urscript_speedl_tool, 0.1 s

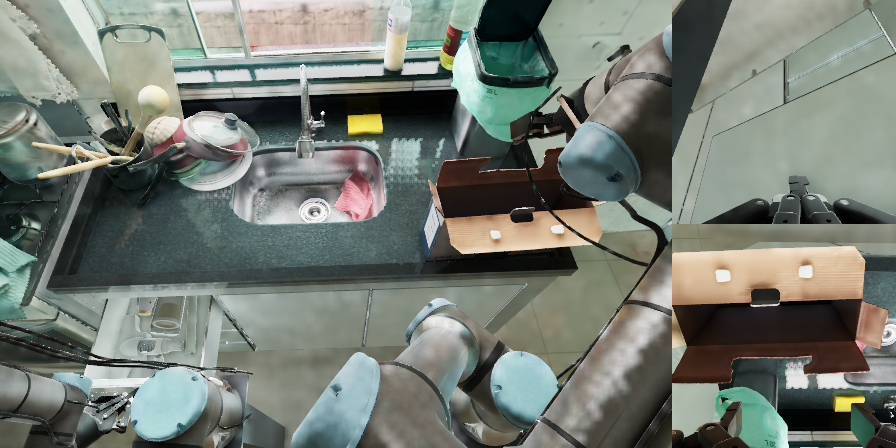R 342 498 480, -2 88 48, -100 -1 -3, 88. L -530 1046 154, 44 61 66, -83 0 55, 0. Camera 917, -2 85 53, 100 2 0

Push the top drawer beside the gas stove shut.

speedl(in_tool([0.000, 0.000, 0.000, 0.00, 0.00, 0.00]), a=5) # right
rq_move(0) # right
speedl(in_tool([-0.029, 0.034, 0.038, 0.00, 0.00, 0.00]), a=5) # left
rq_move(255) # left
